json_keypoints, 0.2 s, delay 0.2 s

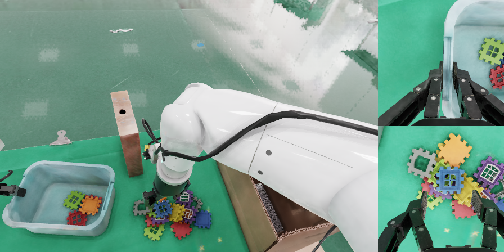R 468 -102 102, 11 7 -99, 20 -98 -5, 64. L 566 282 108, 28 -14 -95, -26 -96 7, 13. Camera 222 -55 745, 60 -22 -77, -23 -97 10
{"right": {"points": [454.7, -109.8, 220.6, 459.3, -60.3, 103.5, 476.1, -142.8, 99.6]}, "left": {"points": [532.1, 299.0, 221.9, 561.6, 265.6, 109.2, 570.3, 297.8, 106.9]}}

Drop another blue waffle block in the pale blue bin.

{"right": {"points": [455.4, -115.3, 215.2, 460.4, -65.8, 98.1, 477.0, -148.6, 94.3]}, "left": {"points": [532.1, 299.0, 221.9, 563.0, 270.6, 108.9, 569.0, 292.9, 107.3]}}
